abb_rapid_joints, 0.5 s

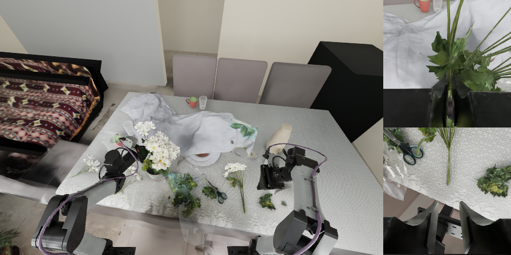R joints -27 86 76 -75 -26 -29, 244 -370 170, 28 35 -90, 10 -94 -33, 31. L joints -5 91 42 49 29 -7, 440 179 206, 82 -57 -1, -56 -82 12, 4. Camera -55 -34 893, 68 -1 -73, -1 -100 1
T_ROB_R: MoveAbsJ [-27.1,85.8,76.1,-74.7,-25.8,-29.0], vmax, fine, tool0;
T_ROB_R: g_MoveTo 30.7;
T_ROB_L: MoveAbsJ [-5.4,90.9,42.0,48.7,29.1,-6.8], vmax, fine, tool0;
T_ROB_L: g_MoveTo 4.3;

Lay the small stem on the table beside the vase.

T_ROB_R: g_MoveTo 30.8;
T_ROB_L: MoveAbsJ [4.8,72.1,40.3,23.4,37.5,-1.0], vmax, fine, tool0;
T_ROB_L: g_MoveTo 0.0;
